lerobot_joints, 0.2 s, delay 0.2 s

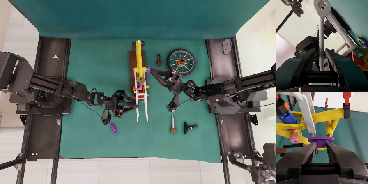R joints 6 -2 55 39 -62 -119, 65 -51 233, 45 89 5, -13 1 99, 19. L joints -9 8 53 -2 -52 136, -64 20 150, -12 -98 -16, 71 3 -71, 19. Camera -150 25 793, 22 -2 -97, 0 -100 2
{"right_j1.pos": 5.7, "right_j2.pos": -1.9, "right_j3.pos": 54.6, "right_j4.pos": 38.5, "right_j5.pos": -62.3, "right_j6.pos": -118.6, "right_grip.pos": 31, "left_j1.pos": -9.3, "left_j2.pos": 8.0, "left_j3.pos": 52.9, "left_j4.pos": -2.4, "left_j5.pos": -51.9, "left_j6.pos": 135.7, "left_grip.pos": 31}

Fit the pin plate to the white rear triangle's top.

{"right_j1.pos": 5.7, "right_j2.pos": -0.8, "right_j3.pos": 53.3, "right_j4.pos": 38.8, "right_j5.pos": -62.0, "right_j6.pos": -119.2, "right_grip.pos": 0, "left_j1.pos": -9.3, "left_j2.pos": 8.0, "left_j3.pos": 52.9, "left_j4.pos": -2.4, "left_j5.pos": -51.9, "left_j6.pos": 135.7, "left_grip.pos": 32}
